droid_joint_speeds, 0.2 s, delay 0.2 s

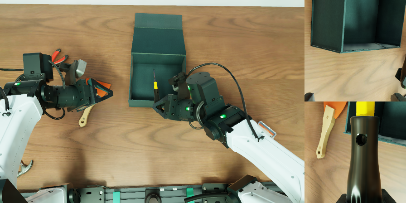R joints 30 77 40 -11 -28 43, 264 -19 137, 26 71 -65, 8 -69 -72, 19. L joints 3 83 53 -44 49 -9, 292 147 164, 23 -72 -65, 1 -67 75, 56. Camera 63 29 785, 32 -4 -95, -3 -100 4

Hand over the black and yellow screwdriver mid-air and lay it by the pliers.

[0.13, 0.18, -0.09, 0.54, 0.01, 0.28, 1.00, -0.05, 0.36, 0.32, -0.38, 0.13, 0.18, 0.49]
